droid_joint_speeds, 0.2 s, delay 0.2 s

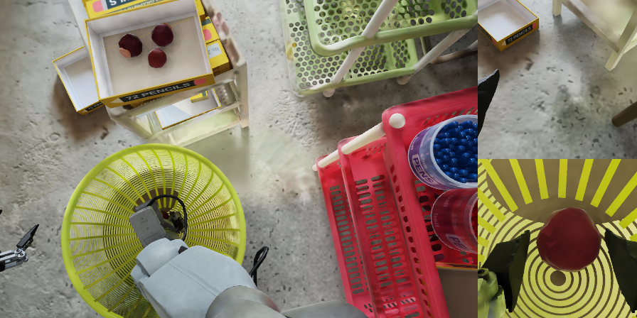R joints -124 -83 60 111 153 2 18, 406 12 313, 24 27 -93, 49 -86 -12, 50. L joints 101 -45 -55 -127 -49 34 7, 409 307 407, 76 -27 -59, -30 -95 5, 92. Camera 441 -205 1160, 14 3 -99, 1 -100 -3

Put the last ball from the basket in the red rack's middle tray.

[-0.09, 0.16, 0.13, 0.01, -0.14, -0.07, 0.17, 0.58, 0.00, 0.00, 0.00, 0.00, 0.00, 0.00, 0.00, 0.00]
